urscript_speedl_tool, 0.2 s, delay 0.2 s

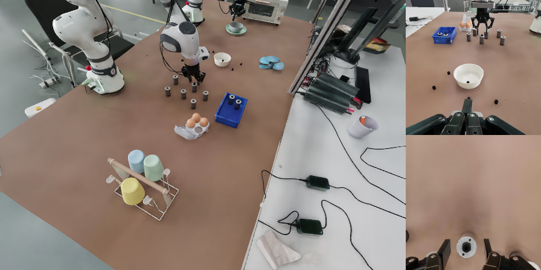R -6 701 876, 12 96 25, 92 -1 -40, 50. L 254 568 1428, -31 50 -81, -93 0 36, 0. Camera 769, 5 82 58, 100 -6 0

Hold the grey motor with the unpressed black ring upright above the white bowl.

speedl(in_tool([-0.011, 0.001, 0.020, 0.00, 0.30, 0.00]), a=5) # right
rq_move(111) # right
speedl(in_tool([0.000, 0.000, 0.000, 0.00, 0.00, 0.00]), a=5) # left
rq_move(254) # left
